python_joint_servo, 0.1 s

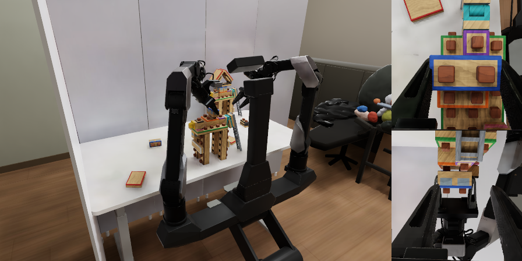R joints 22 88 -78 49 47 126, 220 -117 255, 4 81 -59, -100 4 -1, 50. L joints -44 112 -116 66 -25 44, 239 10 239, -3 -61 -79, -100 7 -1, 63. Camera -638 602 613, 79 -45 -41, -49 -87 0
right.servo_j([0.379, 1.534, -1.356, 0.850, 0.820, 2.194])
right.gripper.move(0.050)
left.servo_j([-0.767, 1.948, -2.030, 1.151, -0.442, 0.774])
left.gripper.move(0.063)

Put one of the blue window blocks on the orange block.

right.gripper.move(0.052)
left.servo_j([-0.764, 1.954, -2.011, 1.150, -0.437, 0.773])
left.gripper.move(0.023)
